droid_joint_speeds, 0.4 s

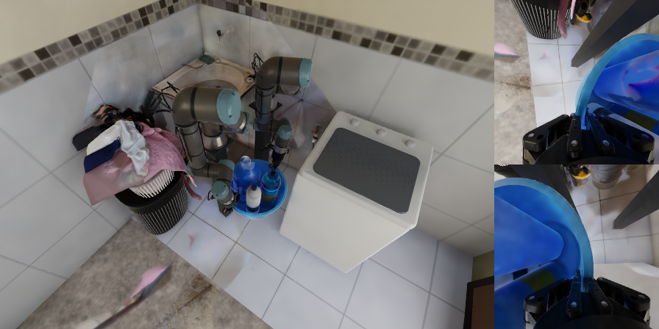R joints 215 -40 140 -201 -96 -61, -318 45 -179, -2 22 -97, 9 -97 -23, 7. L joints 215 -50 139 -165 -82 -60, -317 385 -178, 2 -29 -96, 7 -96 29, 9. Camera -784 774 1001, 42 -44 -79, -72 -69 0

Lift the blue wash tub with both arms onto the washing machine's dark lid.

[-0.06, -0.20, 0.07, 0.11, 0.04, -0.14, 1.00, 0.05, -0.18, -0.04, 0.23, -0.01, -0.03, 1.00]
